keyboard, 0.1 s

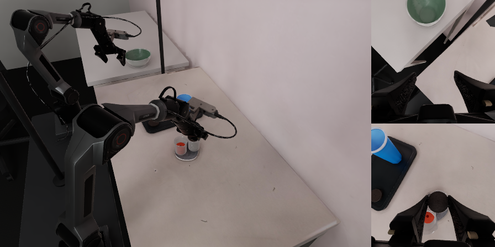R 32 622 601, 29 88 38, 79 0 -61, 44. L -340 558 1029, 10 95 30, 95 0 -31, 94. Camera 702, 0 69 73, 100 0 0

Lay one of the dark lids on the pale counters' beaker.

R> z11
